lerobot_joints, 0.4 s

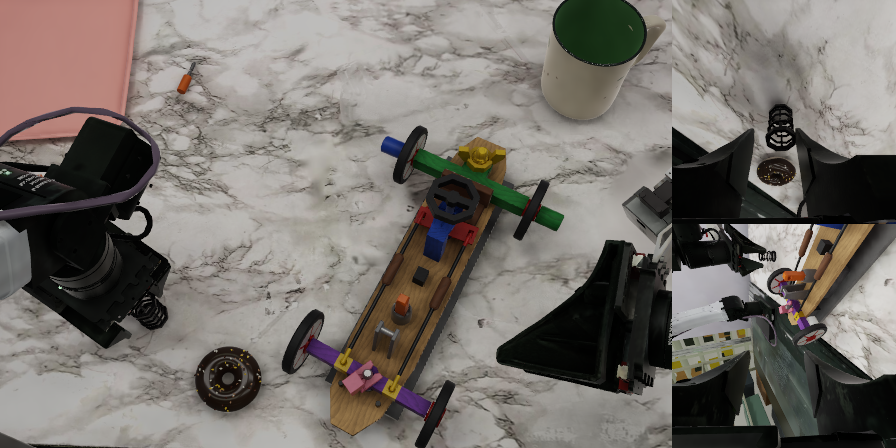R joints 14 39 23 -26 -52 40, 133 -124 160, 27 87 -42, 11 -46 -88, 61. L joints -20 77 42 -51 -16 -78, 197 252 48, 14 24 -96, 86 -51 0, 44. Camera 1 -1 697, 41 6 -91, 4 -100 -5
{"right_j1.pos": 14.1, "right_j2.pos": 39.4, "right_j3.pos": 23.1, "right_j4.pos": -26.2, "right_j5.pos": -51.8, "right_j6.pos": 39.7, "right_grip.pos": 70, "left_j1.pos": -20.3, "left_j2.pos": 77.0, "left_j3.pos": 41.6, "left_j4.pos": -50.8, "left_j5.pos": -15.8, "left_j6.pos": -77.5, "left_grip.pos": 51}

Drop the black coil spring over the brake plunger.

{"right_j1.pos": 14.1, "right_j2.pos": 39.4, "right_j3.pos": 23.1, "right_j4.pos": -26.2, "right_j5.pos": -51.8, "right_j6.pos": 39.6, "right_grip.pos": 70, "left_j1.pos": -20.6, "left_j2.pos": 77.6, "left_j3.pos": 41.3, "left_j4.pos": -49.6, "left_j5.pos": -16.3, "left_j6.pos": -77.8, "left_grip.pos": 51}
